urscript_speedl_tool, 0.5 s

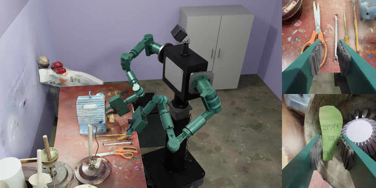R -255 1209 1523, -87 48 -13, -48 -88 -5, 28. L -79 1173 1288, -57 82 -6, -10 1 99, 24. Base. Head -19 52. Camera 1306, 0 56 83, 100 0 0

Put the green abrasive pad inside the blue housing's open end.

speedl(in_tool([-0.005, -0.002, 0.017, -0.02, -0.01, 0.00]), a=5) # right
rq_move(124) # right
speedl(in_tool([0.000, 0.000, 0.000, 0.00, 0.00, 0.00]), a=5) # left
rq_move(179) # left
set_base([0.000, 0.000, 0.000])
set_head([0.00, 0.00])
